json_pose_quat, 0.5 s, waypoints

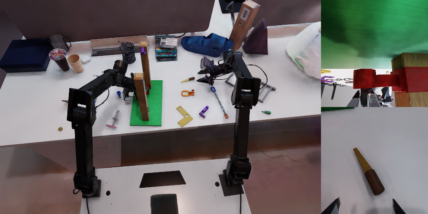R 536 -249 43, 21 78 -59, 97 -26 0, 50. L 461 49 61, 12 -72 -69, 99 17 -1, 8. Camera -145 8 863, 52 -3 -85, -8 -100 -2
{"right": {"position": [0.536, -0.249, 0.043], "rotation": [0.273, -0.708, -0.543, -0.360], "gripper": 0.050}, "left": {"position": [0.461, 0.049, 0.061], "rotation": [0.300, 0.592, 0.703, -0.257], "gripper": 0.008}}

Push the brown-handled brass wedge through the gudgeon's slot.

{"right": {"position": [0.548, -0.217, 0.016], "rotation": [0.272, -0.705, -0.547, -0.361], "gripper": 0.051}, "left": {"rotation": [0.300, 0.591, 0.703, -0.258], "gripper": 0.000}}
